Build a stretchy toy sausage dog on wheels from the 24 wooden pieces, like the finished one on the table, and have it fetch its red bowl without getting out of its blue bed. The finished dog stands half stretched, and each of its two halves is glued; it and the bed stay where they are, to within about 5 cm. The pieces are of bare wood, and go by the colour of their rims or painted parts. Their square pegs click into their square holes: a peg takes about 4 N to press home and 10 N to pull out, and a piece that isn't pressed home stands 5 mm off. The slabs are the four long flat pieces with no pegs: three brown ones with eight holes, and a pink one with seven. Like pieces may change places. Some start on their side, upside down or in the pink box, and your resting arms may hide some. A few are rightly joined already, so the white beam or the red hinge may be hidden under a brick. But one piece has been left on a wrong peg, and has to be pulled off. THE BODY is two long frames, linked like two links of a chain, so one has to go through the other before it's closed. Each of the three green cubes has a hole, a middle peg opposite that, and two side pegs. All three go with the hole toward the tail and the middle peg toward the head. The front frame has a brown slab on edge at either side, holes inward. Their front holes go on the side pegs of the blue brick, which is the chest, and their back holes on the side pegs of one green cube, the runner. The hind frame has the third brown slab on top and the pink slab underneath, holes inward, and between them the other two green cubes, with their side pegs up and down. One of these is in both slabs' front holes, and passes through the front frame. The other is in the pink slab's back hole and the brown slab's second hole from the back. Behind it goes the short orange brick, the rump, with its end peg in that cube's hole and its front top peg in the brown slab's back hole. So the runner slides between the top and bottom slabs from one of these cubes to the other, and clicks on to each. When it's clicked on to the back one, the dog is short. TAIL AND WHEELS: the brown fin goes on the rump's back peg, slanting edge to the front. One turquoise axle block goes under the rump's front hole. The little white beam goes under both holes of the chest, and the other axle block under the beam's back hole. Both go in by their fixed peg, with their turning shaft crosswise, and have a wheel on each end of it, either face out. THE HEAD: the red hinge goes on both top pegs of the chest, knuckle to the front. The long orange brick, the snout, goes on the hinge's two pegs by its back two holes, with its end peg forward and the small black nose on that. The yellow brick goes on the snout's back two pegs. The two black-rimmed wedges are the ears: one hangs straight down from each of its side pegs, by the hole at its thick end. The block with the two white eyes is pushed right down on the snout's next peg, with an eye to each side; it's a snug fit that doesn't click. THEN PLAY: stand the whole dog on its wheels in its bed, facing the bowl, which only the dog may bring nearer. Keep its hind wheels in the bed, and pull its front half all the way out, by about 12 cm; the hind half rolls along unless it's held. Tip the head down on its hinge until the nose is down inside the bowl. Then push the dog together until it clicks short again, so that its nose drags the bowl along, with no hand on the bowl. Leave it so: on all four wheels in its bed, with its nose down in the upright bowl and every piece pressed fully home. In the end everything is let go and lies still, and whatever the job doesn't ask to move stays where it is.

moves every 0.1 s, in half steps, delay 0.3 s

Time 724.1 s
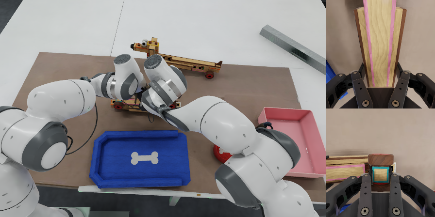C558 R513724396524596516597476496032e559631288 L482737396526597498505500600064e414624302

R500504508
R500502508
R500502508
R500502508
R500502508
R500502508
R500502508
R500502508
R498502508
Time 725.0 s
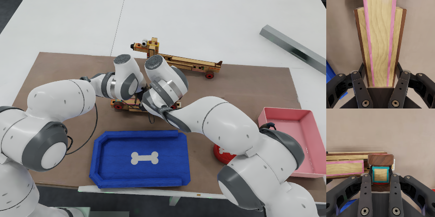C558 R514723395524596515597476496032e560629287 L482737396526596498505500600064e414624302

R498502506
R496502506
R496500506
R496500504
hold
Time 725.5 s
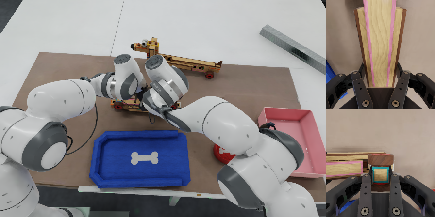C558 R514724395524596515597476496032e560630287 L482737396526597498505500600063e414624302

hold
hold
hold
hold
L500502502
